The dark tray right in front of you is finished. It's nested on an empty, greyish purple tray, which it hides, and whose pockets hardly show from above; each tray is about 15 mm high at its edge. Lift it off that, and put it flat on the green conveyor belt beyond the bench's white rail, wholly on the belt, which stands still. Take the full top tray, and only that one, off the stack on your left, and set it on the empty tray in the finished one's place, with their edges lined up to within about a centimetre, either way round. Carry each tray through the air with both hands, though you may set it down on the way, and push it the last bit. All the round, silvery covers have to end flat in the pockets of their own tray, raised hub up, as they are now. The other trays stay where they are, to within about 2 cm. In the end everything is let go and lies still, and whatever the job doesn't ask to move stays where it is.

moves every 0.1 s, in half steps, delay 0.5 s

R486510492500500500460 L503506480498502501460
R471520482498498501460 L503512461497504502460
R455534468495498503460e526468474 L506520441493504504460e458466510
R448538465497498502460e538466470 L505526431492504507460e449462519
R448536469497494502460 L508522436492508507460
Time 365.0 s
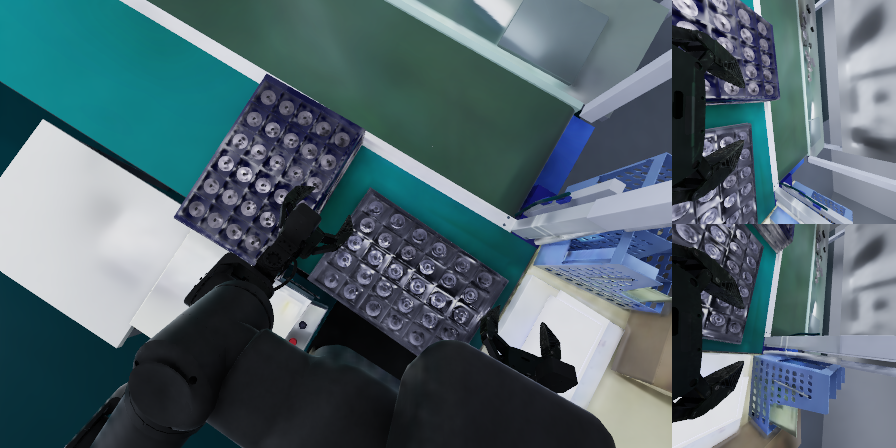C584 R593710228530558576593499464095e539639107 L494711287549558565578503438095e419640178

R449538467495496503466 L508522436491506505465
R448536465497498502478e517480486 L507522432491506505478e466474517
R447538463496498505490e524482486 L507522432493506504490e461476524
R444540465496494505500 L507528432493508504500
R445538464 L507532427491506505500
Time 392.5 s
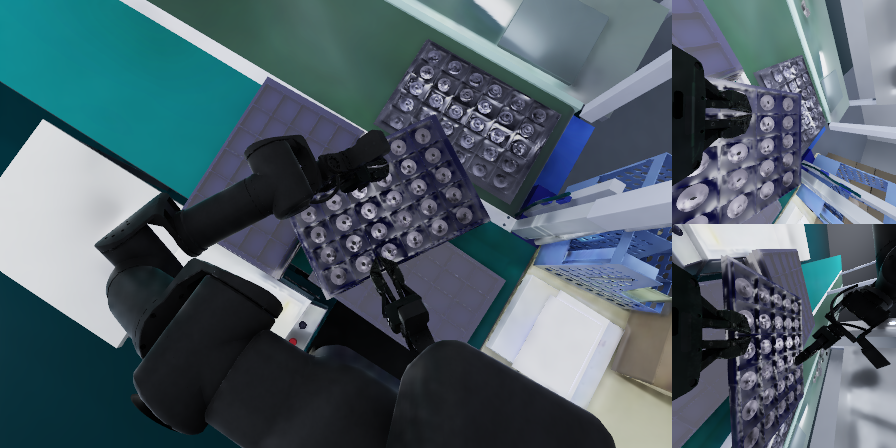C584 R518725252468553579593500538006e594657143 L524724308561574528542500409005e417657248

R530504451499512498496 L558500444500514500496
R528504452499512498496 L557500443499514498496
R527504450500512500496 L554500442497516499496
R527506450499512498496 L556502441498516501496
R527506450497512499496 L556504441498514501496
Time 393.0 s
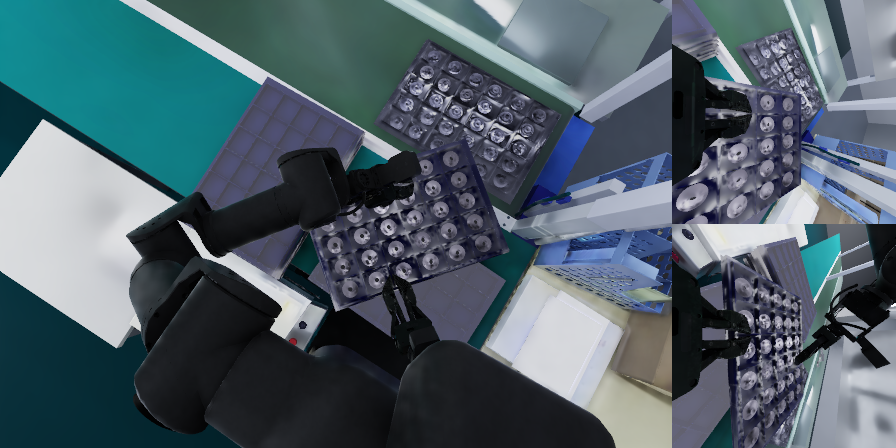C584 R526725241478553582597501526006e595652133 L539724296563574521531500405005e426661250

R514528451498510501496 L538524442500512500496
R502552451500508500496e467508477 L525544442500512500496
R496554456499506498496e462512482 L511550450498510501496
R490554466 L499550462
R486552478500502500496 L494550473
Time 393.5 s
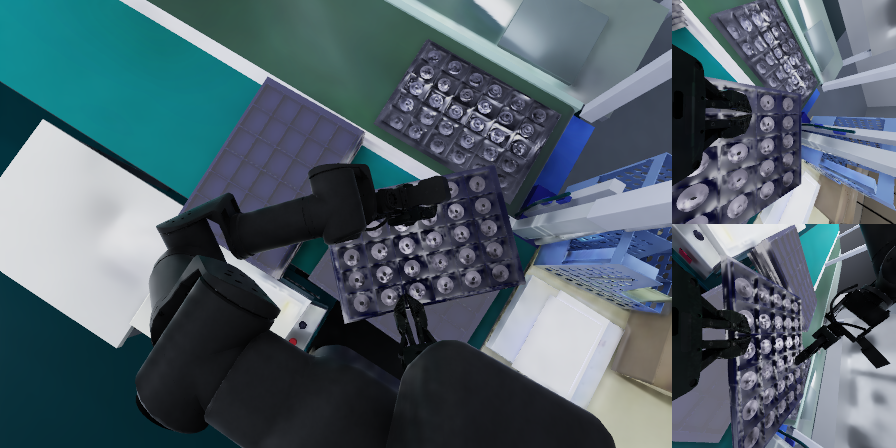C584 R533725230488552584599500514006e596646127 L553724284566574514520501402005e434664251

R484550479 L489548476
R486540483 L491540480
R488530486 L493530483501502502496
R492524491 L496524489
R494522494 L500522491
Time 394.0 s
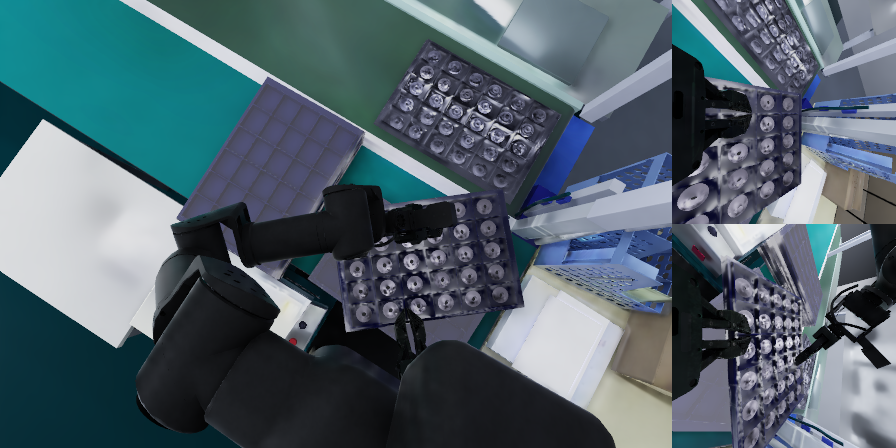C584 R535735222493551585600499509006e591648123 L557733274567574510513501401005e436666250

R495520496 L499520494
R495518496 L499518494
R495516496 L499516494
R495516496 L501516493
R495516496500502500496 L502516495
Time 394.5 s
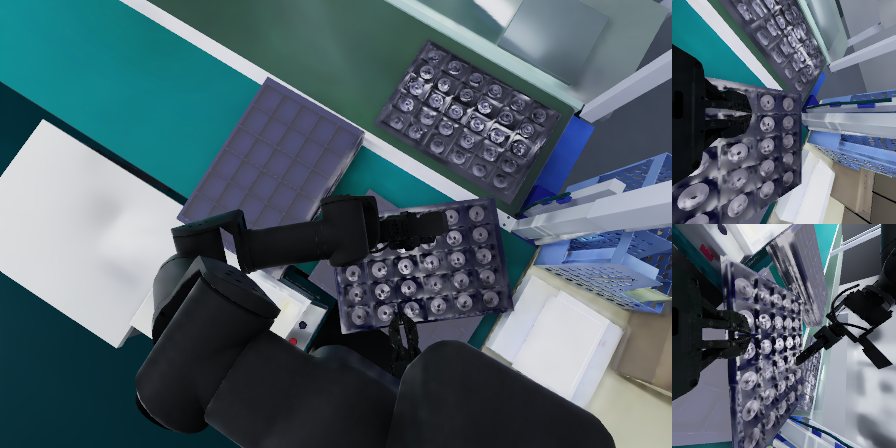C584 R533743219493552585600500508006e586652124 L556741271567574510513502401005e435666248

R496510497 L502510495
R496504497 L500504496
R496500497 L500502496
L500502496
L502502495
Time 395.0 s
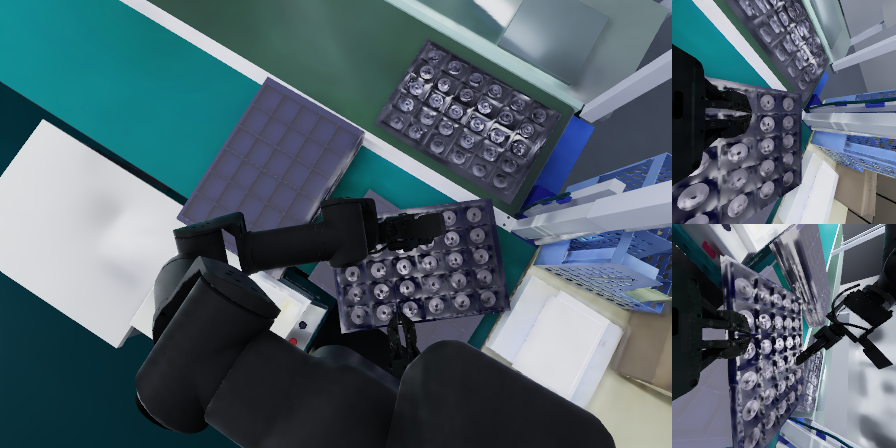C584 R532747219493552585600500508006e583654125 L555745271566574510513502401005e436667247

R498500497 L502502495
L501502497
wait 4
R500500500500500500514
R500500500500500500510
R498498501500500500507
R500498500
R500492500
R500486500
R500472500500492500500
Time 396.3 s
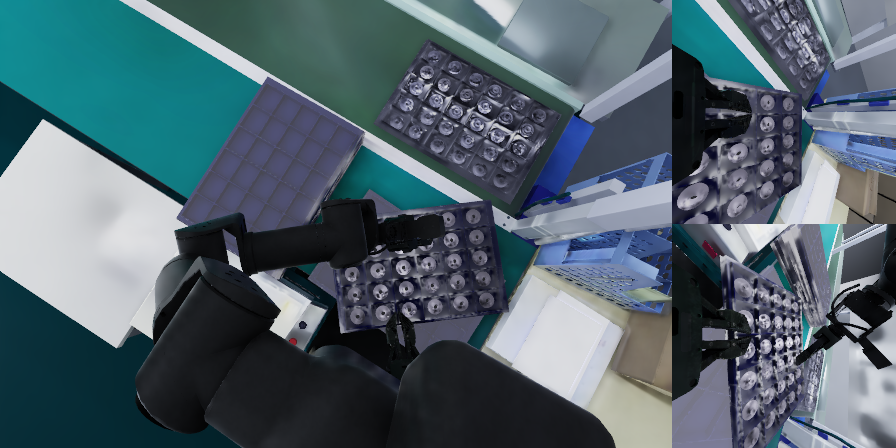C584 R532748219494552585600500507007e582654126 L555746270566574510513502401005e436667247

R499462498499486498500
R503474501499478498500
R501486506500470500500
R509498509498466497500
R509498509498464497500
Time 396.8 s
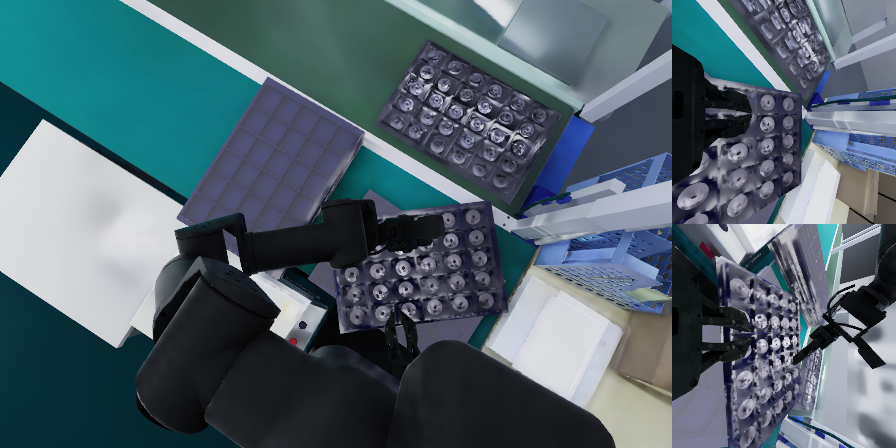C584 R532745220493551586600500508014e584653125 L555746270566574510512502401005e436667247

R510498510498464497500
R511500512500466496500
R510498513501466497500
R509500511499464498500
R511500512500466496500
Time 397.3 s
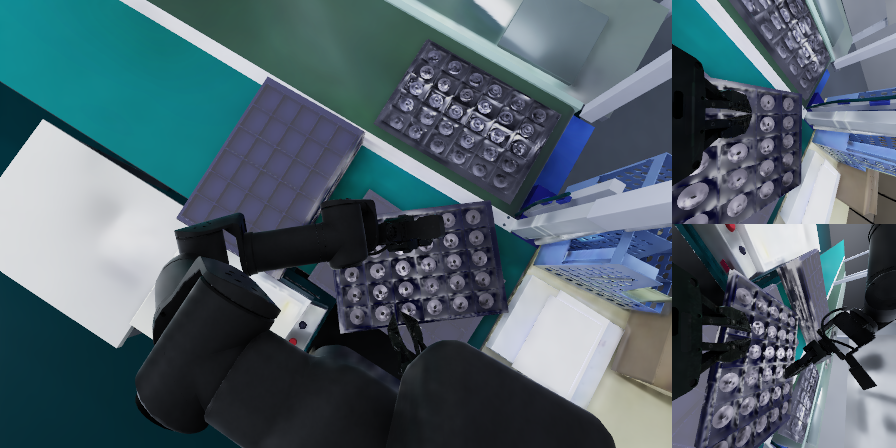C584 R531741220472553580595500533014e595647127 L555746270566574510512502401005e436667247

R514500513500466496500e518498520
R511502512500466496500
R516502516500468496500
R513502515501466497500
R513500518501466497500
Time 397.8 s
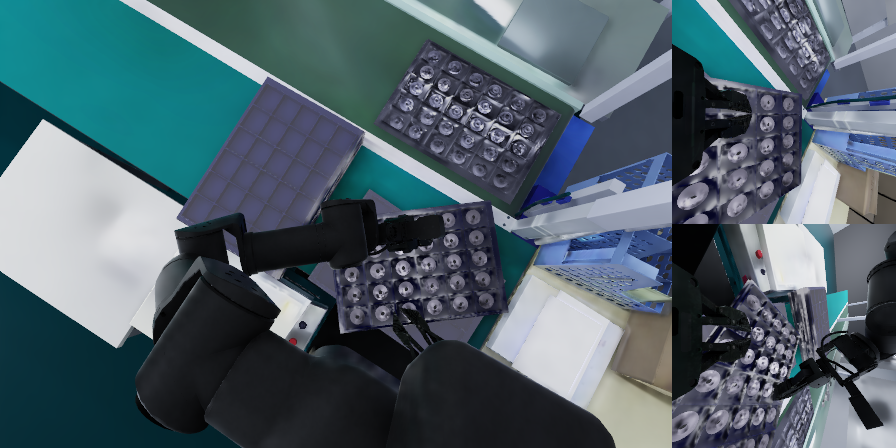C584 R531741221448554566579499562014e604644133 L555746270566574510512502401005e436667247

R510500517501466497500
R507500517501466497500
R507500517501466497500
R505498518501464497500
R506500519501466497500
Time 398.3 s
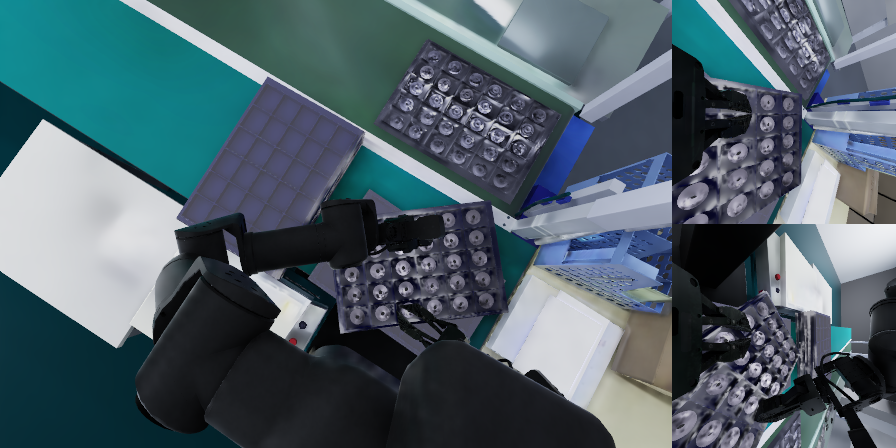C584 R532741222431556545554499584014e608645139 L555746270566574510512502401005e436667247

R506500519501466497500
R506500515501466497500
R505500518502468499500
R504500516502474499500
R503500514501482497500
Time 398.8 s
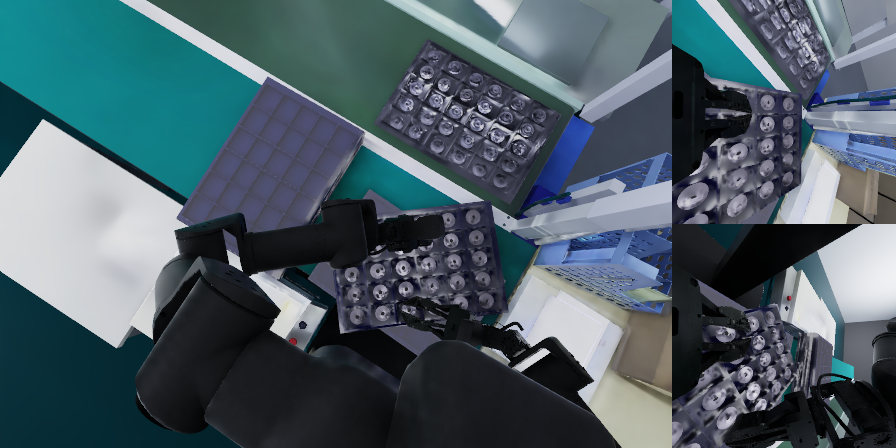C584 R533741223421558520524500597014e609648150 L555746270566574510512502401005e436667247

R500500509499490498500
R498500505
Re494506497
Re494504494
hold
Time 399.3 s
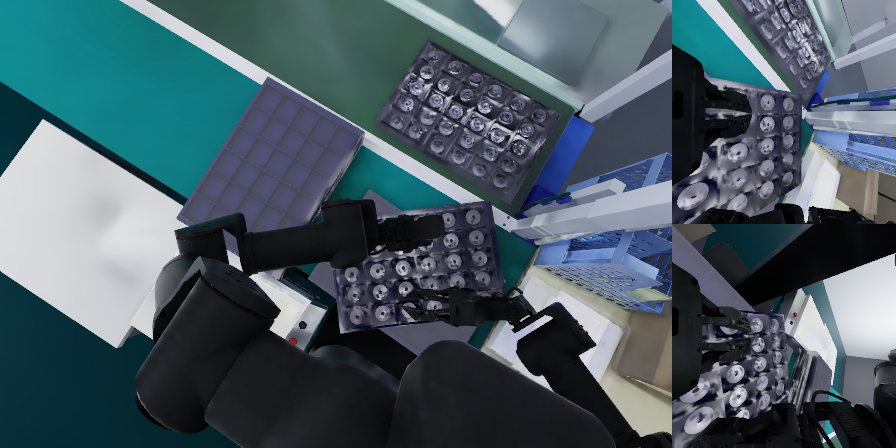C584 R534741225419559497496500600014e608652162 L555746270566574510512502401005e436667247

hold
hold
R503512501
R504520500
R506522499
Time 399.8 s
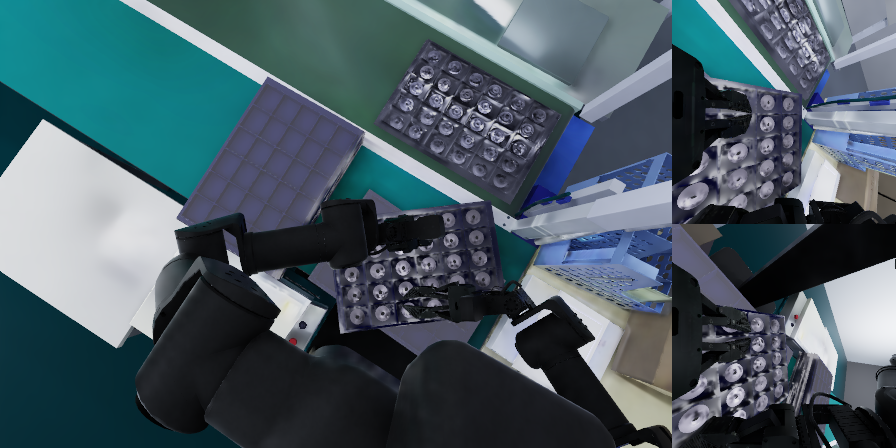C584 R534741226419559494493500600014e607653164 L555746270566574510512502401005e436667247

R502514499
R502512499
R499512498
R501512497
R499512498
R500514500
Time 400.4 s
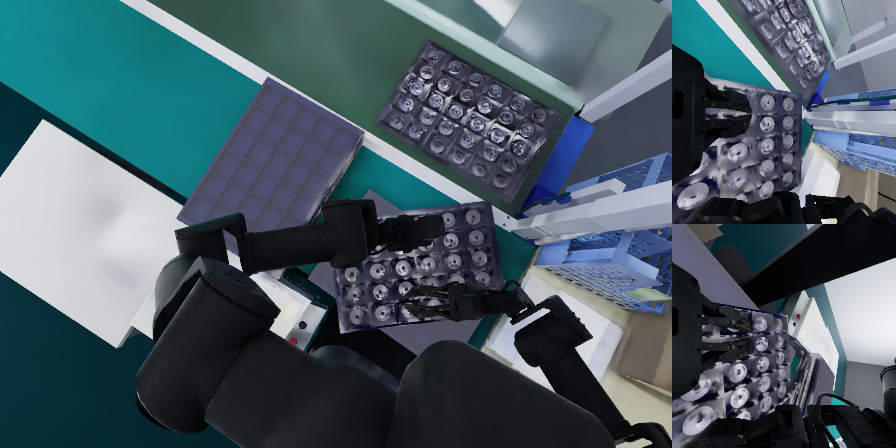C584 R535744226419559495493500600014e606654166 L555746270566574510512502401005e436667247

R499512498
R499506498
R502504499
R502504499
R502504499
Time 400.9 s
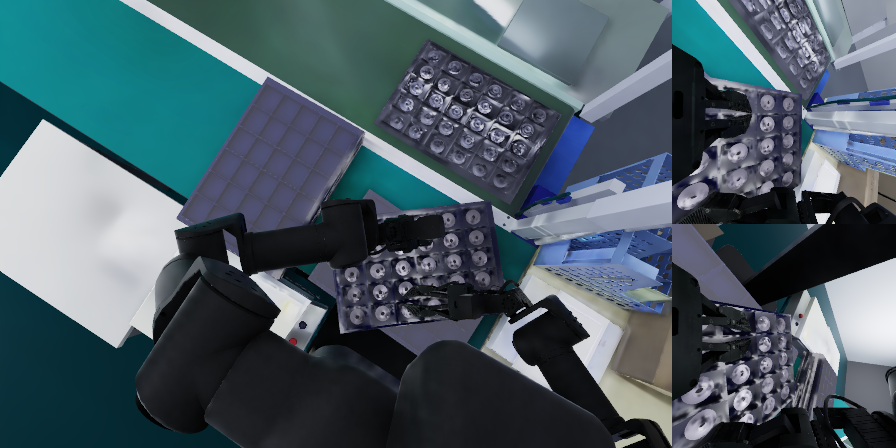C584 R535747226419559495493500600014e604656167 L555746270566574510512502401005e436667247

R503504498
R503502498
hold
R502502499500502500487
R502500499500502500487
R501500497500500500492
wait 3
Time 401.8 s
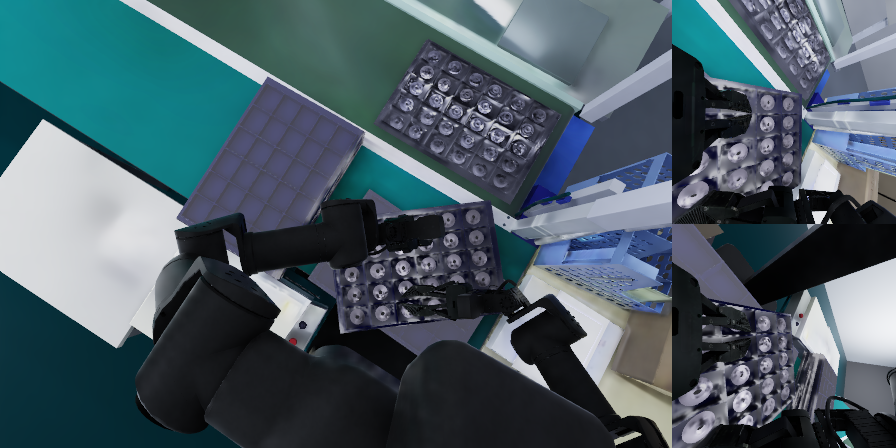C584 R535748226419559495493500600011e603656168 L555746270566574510512502401005e436667247

R500490500 L500490500
R500480500 L500480500
R494472501500506500496 L503474496500506500496
R486470499501512502496 L504472491500512500496
R474480494501520502496 L505484481500520500496
R467490491499524503496 L505496472500526500496
R464494488500526504496 L505504468499528503496
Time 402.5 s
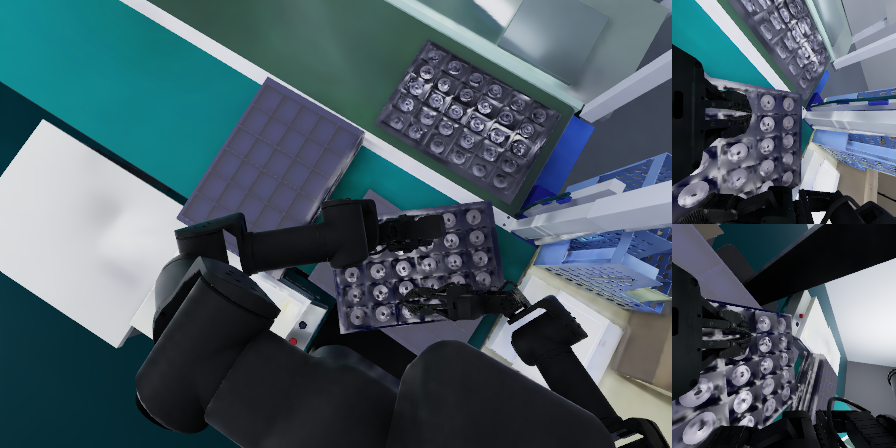C584 R535747226419559495493500600006e604656166 L555745270566574509512502401005e436667247

R464494493500528504496 L505504468500528504496
R465492495499528503496 L505504468501528502496
R467492498499528503496 L506504469501528502496
R469492502500528504496 L506506469499530503496
R469492506500528504496 L505506472499530503496
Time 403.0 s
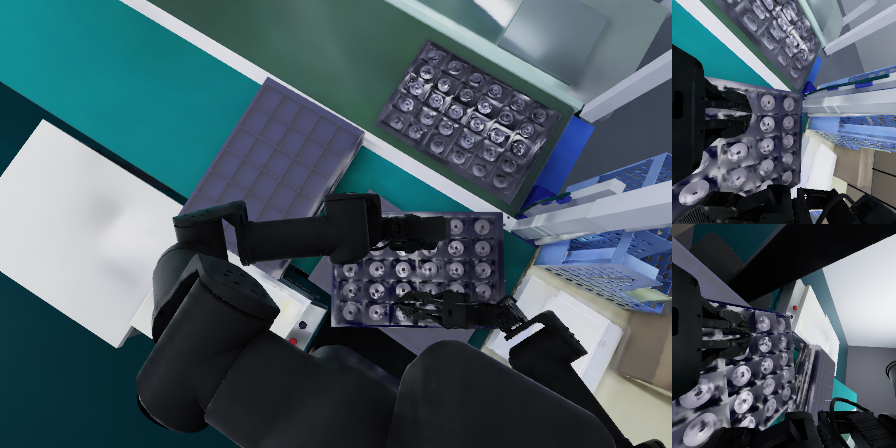C584 R531744225420559508509500600006e606653157 L557740266567574499497501400005e436665253

R470492508500528504496 L503506473501528502496
R473492508499528503496 L504506475501526502496
R482492505499516503496 L501506486501516502496
R485494506502512503496 L501508490502514503496
R486496512502516503496e480508481 L502508487501516502496
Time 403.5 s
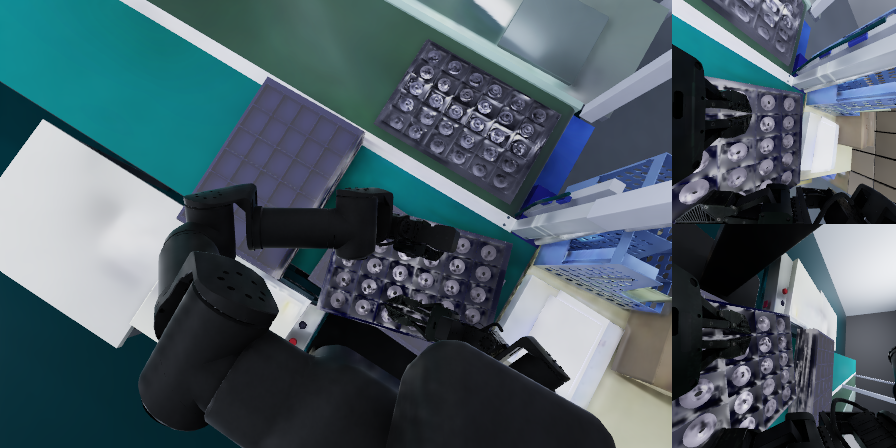C584 R524744225424558528535500594006e605652147 L560740257564575481471501404005e440663260

R484498509499516503496 L499510487501514502496
R486496508501512502496 L498510492501510502496
R488498507501508502496 L499512494501508502496
R489502509501508502496 L498516497501508502496
R488504511502510503496 L497518495501508502496
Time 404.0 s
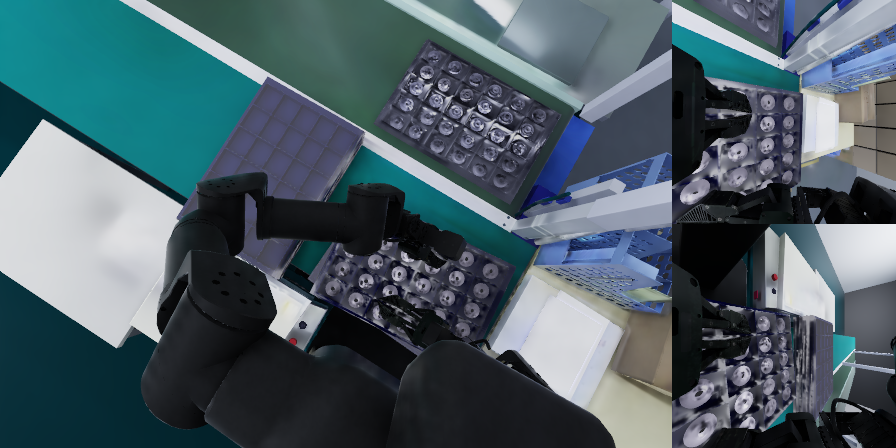C584 R520744227430558542551500586006e601652142 L562741252559575470453501412005e444661265

R489500509502506503496 L496512497
R491494505 L497508502
R494492506 L499504503
R494492506 L499504503
R494492506 L497504502
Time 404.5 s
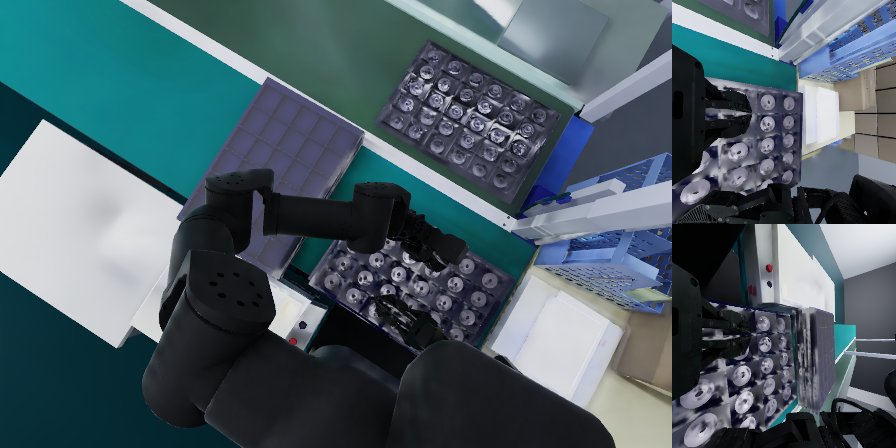C584 R518746228435558549560500580006e598653139 L562742249556575465445501417005e447661267

R494492506 L497504502
R494492506 L497504502
R496494505 L498504501
R497496502
R498496501
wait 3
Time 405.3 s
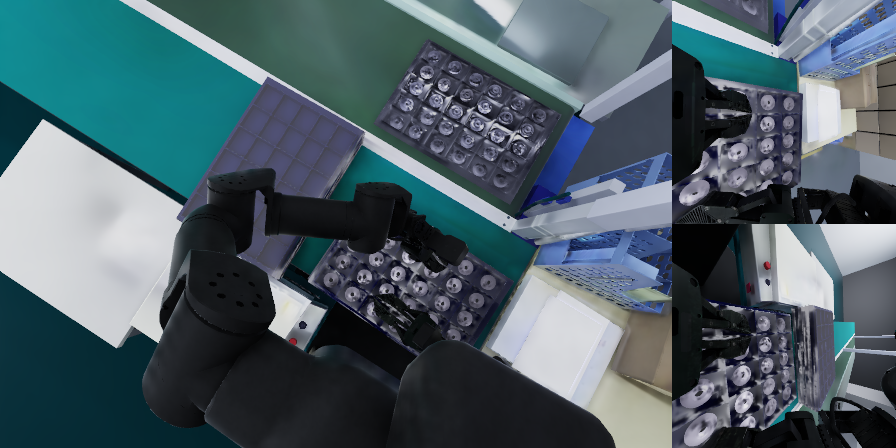C584 R518746228435557550561500579006e597654139 L562743249555575464444501417005e448661267

hold
R498506501 L499506503
R499510503498500501496 L499512503498500501496
R499512503 L497514504
R501514502 L499512503
R501516502 L499512503
R500518500 L500514500
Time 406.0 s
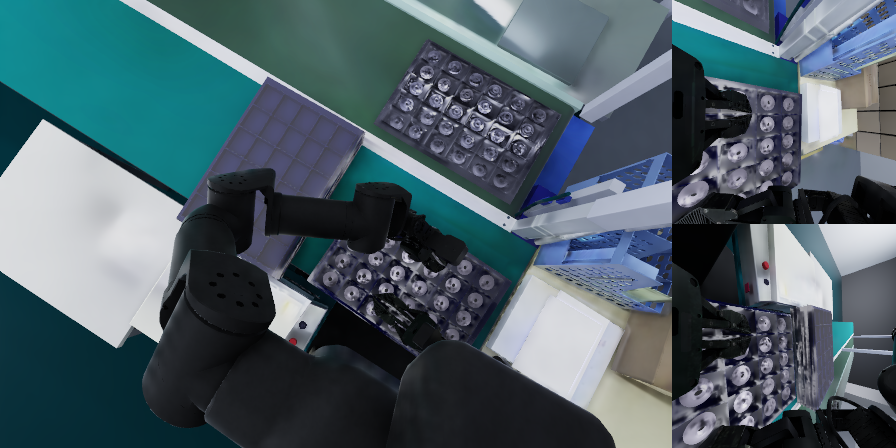C584 R517745229435557550561500579006e597654139 L562744249555576464444501417005e448661267

R502514499 L500508500
R501508497
R501504497
R501504497
R501506497
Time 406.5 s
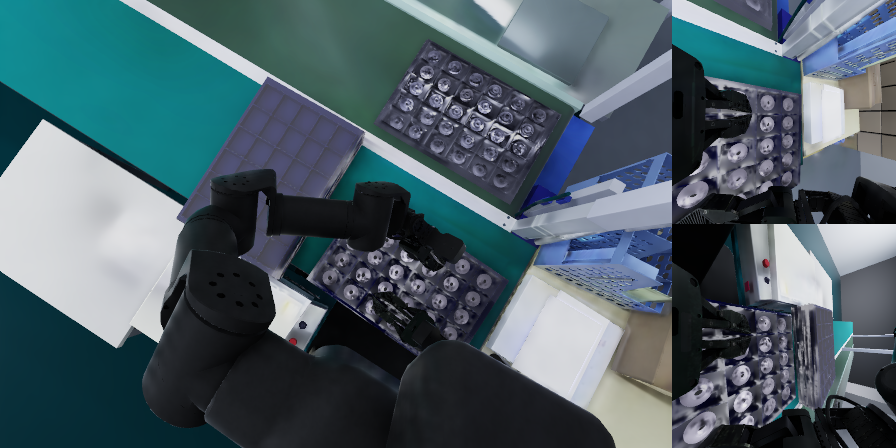C584 R517747229434556550561501579006e596656140 L561747249554576464444500417005e449661266

R501506497
R501504497
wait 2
R501502497498500501514 L500500500500500500514
R502500499498500501510 L500500500500500500510
R500498500500500500507 L500498500500500500508
R501496502 L500496500
R501488502 L500490500
R503484501 L498484501
R507458496 L491458505
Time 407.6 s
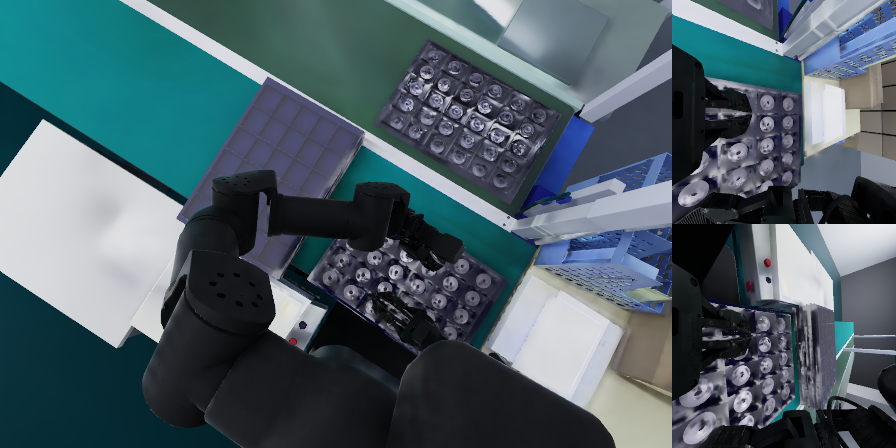C584 R517749229434557550561502579010e595656141 L562748249554576464444500417009e449662266

R514436492 L485436511
R523420487 L484418516
R527416483 L479414519
R518450487 L487448514
R509484495 L498482508
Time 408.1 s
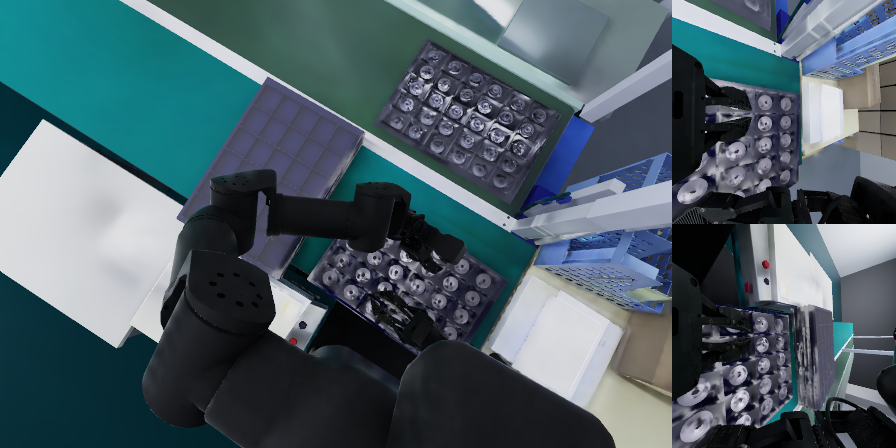C584 R517746229434557549561501579014e597654140 L561745249554576464444500417014e448661267

R503500498
hold
hold
hold
hold
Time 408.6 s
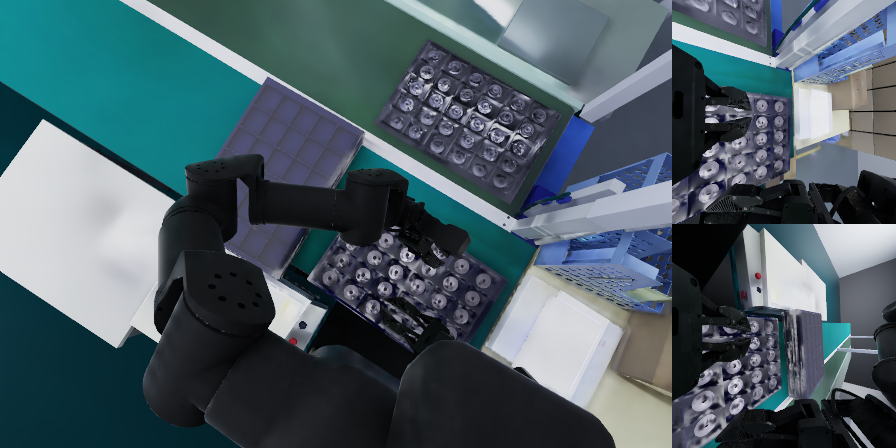C584 R520730227434556550561501579014e605645135 L558729252555575464444501417014e442656271

hold
hold
hold
hold
hold
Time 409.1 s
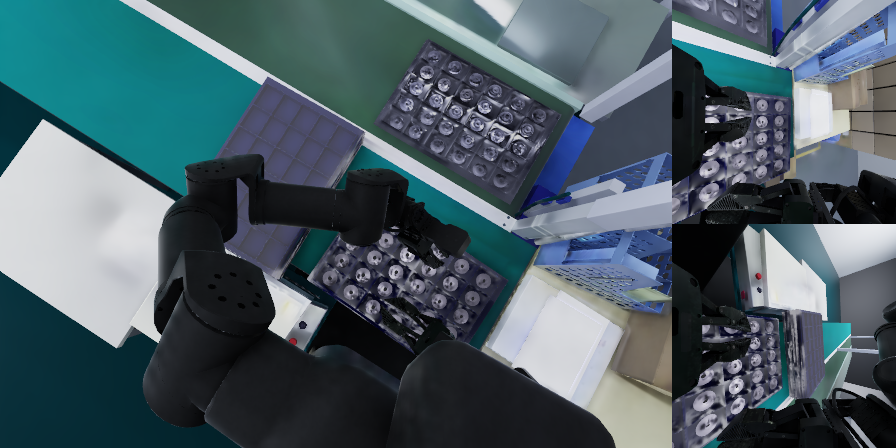C584 R521730226434557550561501579014e605645135 L558729252554576464444501417014e442656271

hold
hold
hold
hold
hold
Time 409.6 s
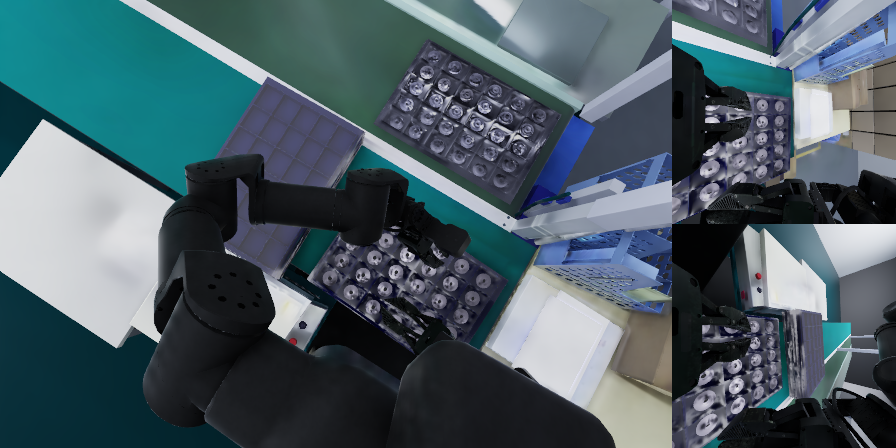C584 R521730226434557550561501579014e605645135 L558729252554576464444501417014e442656271

hold
hold
